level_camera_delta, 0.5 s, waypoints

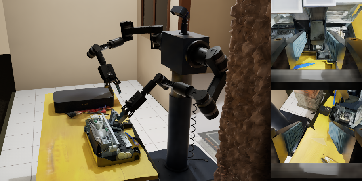R -132 690 1851, 41 77 -49, -77 0 -64, 49. L -98 777 1616, -68 70 -21, -30 0 95, 39. Camera 873, 0 34 94, 100 0 0

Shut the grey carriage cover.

R500500500500500500501 L514478501500500499501
